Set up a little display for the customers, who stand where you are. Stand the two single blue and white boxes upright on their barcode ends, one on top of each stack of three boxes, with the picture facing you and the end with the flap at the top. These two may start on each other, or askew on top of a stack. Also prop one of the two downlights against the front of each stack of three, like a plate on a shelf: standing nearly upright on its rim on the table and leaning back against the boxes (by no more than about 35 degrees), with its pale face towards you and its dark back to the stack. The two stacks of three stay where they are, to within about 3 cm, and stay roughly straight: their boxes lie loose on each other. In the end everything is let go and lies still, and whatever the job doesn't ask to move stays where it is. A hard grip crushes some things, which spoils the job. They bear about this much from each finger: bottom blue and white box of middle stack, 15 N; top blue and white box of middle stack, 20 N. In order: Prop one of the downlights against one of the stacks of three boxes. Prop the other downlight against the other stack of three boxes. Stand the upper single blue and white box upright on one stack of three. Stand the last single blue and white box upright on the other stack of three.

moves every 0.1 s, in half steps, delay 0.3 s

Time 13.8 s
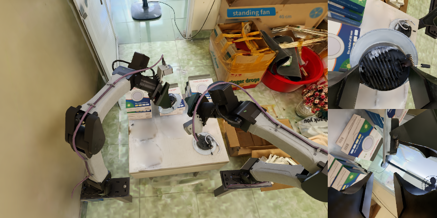C560 R524665353429560537446420526034 L504674360584554502529458414074

R498486502 L505484492499506492490
R498486502 L505484492499506492490
R498486502 L505484492497506492490
R498486504 L505484492497504492490
R498488504 L505484492497504492490
R500490502 L505484492497504492490
R500494502 L505484492497504492490
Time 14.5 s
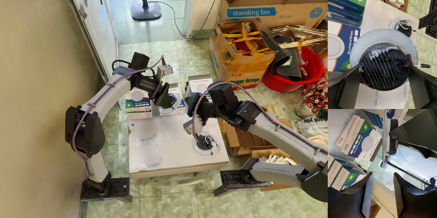C560 R523664353429560536446420526034 L504674360584554502528459414074

R500494502 L505484492497504492490
R500494502 L505486494499504494490
R500494502 L502488496
R500494502 L502490498
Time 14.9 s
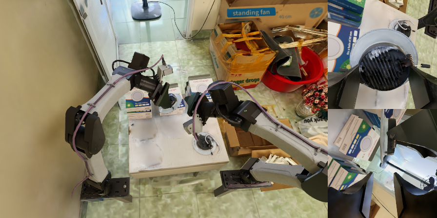C560 R523664353428559537447419526034 L504673360585553501527458414074

R500494500 L500492500
R500496500 L500492500
L500492500
L500492500
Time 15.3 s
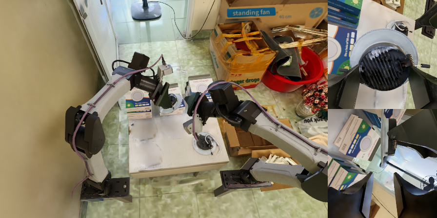C560 R523663353428559537447419526034 L505673359586552500526457414074

R488510503 L500492500
R478518504 L500494500
R473526507 L500494500
R475528506 L500494500
R483528508500506500500 L500494502
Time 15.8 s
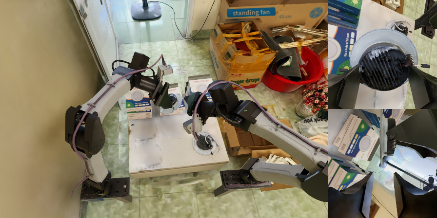C560 R522663353428559537447419525034 L505673359586551499525457414074

R491530511498508498500 L500494502
R495534510498508498500 L500494500
R497540510496510496500 L500494502
R497540508496508496500 L500494502
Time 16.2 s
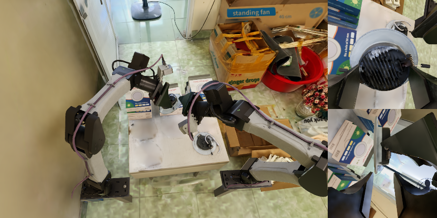C560 R517664354426557535448418522034 L505673359586551499525457414074

R497542508494508495500 L500494502
R502540504494508495500 L502494500
R506540501493508493500 L504494496
R508540499493508493500 L504494496
